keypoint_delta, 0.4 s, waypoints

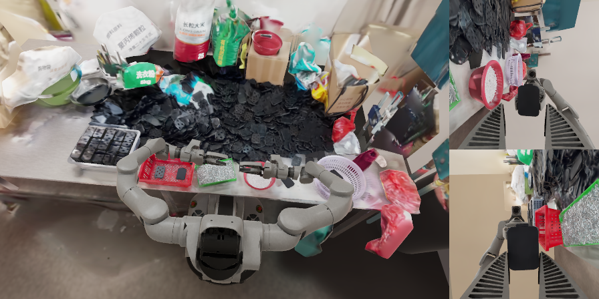R 103 1135 620, -99 3 14, 3 100 -4, 52. L 6 1135 660, 99 11 -12, 11 -99 -3, 70. Camera 1346, 1 84 54, 100 -1 0

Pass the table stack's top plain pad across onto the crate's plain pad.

R491504497502498501497489499 L564513492490468497510478492
